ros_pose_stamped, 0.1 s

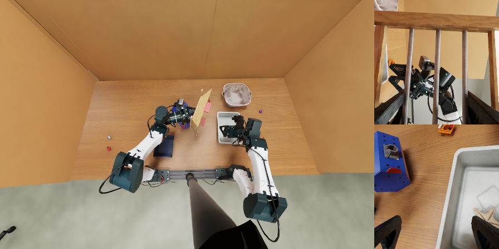R 268 -211 154, 58 42 -70, 16 -90 -41, 79. L 310 -23 280, 20 -98 1, 2 1 100, 59. Camera 19 35 896, 35 -1 -94, -2 -100 0
right_pose: {position: {x: 0.2684, y: -0.2108, z: 0.1539}, orientation: {x: -0.922, y: -0.008, z: -0.316, w: 0.223}}
right_gripper: {position: 0.0786}
left_pose: {position: {x: 0.3102, y: -0.0229, z: 0.2799}, orientation: {x: 0.700, y: 0.079, z: 0.065, w: 0.707}}
left_gripper: {position: 0.0588}

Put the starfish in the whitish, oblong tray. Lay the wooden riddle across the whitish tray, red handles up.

right_pose: {position: {x: 0.2632, y: -0.1967, z: 0.1617}, orientation: {x: -0.896, y: -0.082, z: -0.349, w: 0.264}}
right_gripper: {position: 0.0799}
left_pose: {position: {x: 0.3124, y: -0.0439, z: 0.2242}, orientation: {x: 0.678, y: 0.135, z: 0.021, w: 0.722}}
left_gripper: {position: 0.0182}
